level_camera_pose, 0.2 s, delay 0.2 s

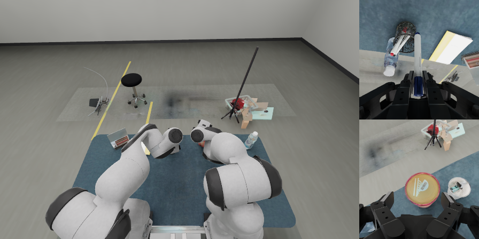R 163 898 654, 24 75 62, 89 10 -45, 80. L -91 845 563, -21 84 51, -96 -6 -28, 15. Camera 1141, -1 76 66, 100 1 0
R541724414524575562589510455080 L477711391479584551404494472015

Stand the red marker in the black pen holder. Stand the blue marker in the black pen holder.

R548723415524575561588510454085 L482714398476578557404491472000
